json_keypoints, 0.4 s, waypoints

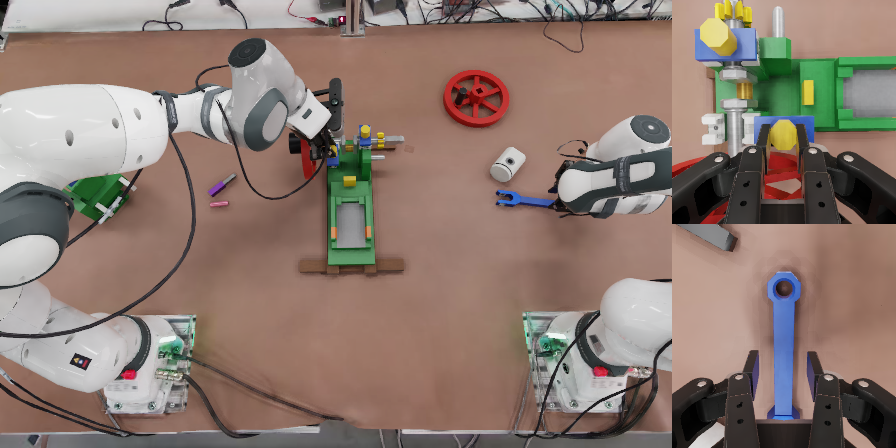R 359 -519 46, 2 3 -100, -99 15 -2, 41. L 441 63 187, 0 -35 -94, -100 1 -1, 22. Camera -47 30 1042, 33 2 -94, -1 -100 -3
{"right": {"points": [356.3, -521.9, 165.5, 389.1, -523.0, 46.2, 329.2, -514.0, 45.0]}, "left": {"points": [440.4, 104.4, 299.7, 419.6, 62.9, 187.0, 461.7, 62.5, 187.3]}}

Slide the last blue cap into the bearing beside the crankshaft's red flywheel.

{"right": {"points": [356.6, -521.8, 166.1, 389.2, -523.1, 46.8, 329.8, -514.2, 45.6]}, "left": {"points": [447.5, 104.8, 297.1, 436.4, 61.5, 185.2, 456.7, 61.4, 185.1]}}
